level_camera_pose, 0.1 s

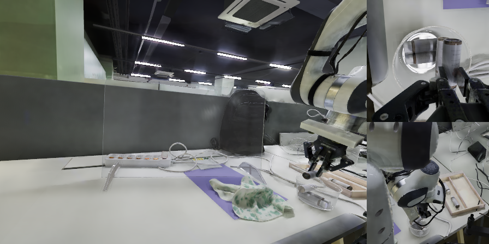R 481 200 510, -9 97 24, -38 -26 89, 21. Camera 308, 1 11 99, 100 -6 0
R620550377491597524462474589021

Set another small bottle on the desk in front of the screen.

R599537374492598518457481588000
